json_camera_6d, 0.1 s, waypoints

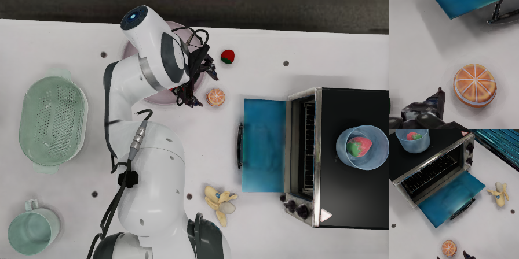R 45 -114 1006, 45 34 83, -52 85 -7, 83. Camera 1055, 3 -4 -100
{"arm": {"position": [0.045, -0.114, 1.006], "rotation": [0.730, 0.396, -0.557, -0.516, 0.854, -0.069], "gripper": 0.083}}

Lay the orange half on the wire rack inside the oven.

{"arm": {"position": [0.049, -0.116, 1.006], "rotation": [0.720, 0.401, -0.567, -0.517, 0.855, -0.051], "gripper": 0.084}}
